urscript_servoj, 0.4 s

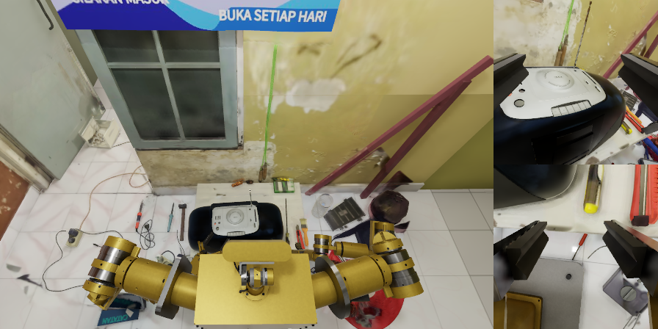R joints -77 58 23 -111 7 74 81, 252 -230 271, 33 20 -92, 9 -98 -18, 58. L joints 84 65 15 -109 -97 -88 68, 268 143 497, 86 -50 -13, -45 -85 28, 87. Camera -183 32 1787, 56 -1 -83, -1 -100 1
servoj([-1.3356, 1.0097, 0.4055, -1.9431, 0.1146, 1.2937, 1.4176]) # right
rq_move(93) # right
servoj([1.4745, 1.1367, 0.2643, -1.8944, -1.6992, -1.5398, 1.1904]) # left
rq_move(12) # left

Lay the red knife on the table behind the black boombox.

servoj([-1.2426, 0.8988, 0.2063, -1.9579, -0.0090, 1.3602, 1.5515]) # right
rq_move(89) # right
rq_move(7) # left
